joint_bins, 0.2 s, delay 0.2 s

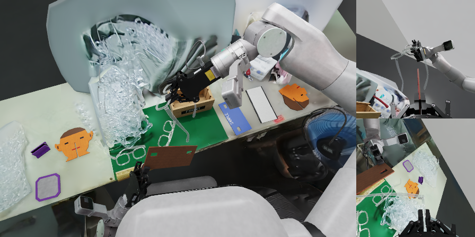R joints 101 49 -93 -95 49 -31 59, 355 5 395, -23 86 -45, 48 50 72, 4. L joints 54 19 5 -120 -61 -23 -64, 209 104 255, 61 -56 56, -79 -34 51, 3. Camera 119 20 844, 37 -5 -93, -15 -99 0

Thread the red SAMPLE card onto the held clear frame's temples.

128 128 128 128 128 128 128 0 117 138 136 130 134 117 132 0
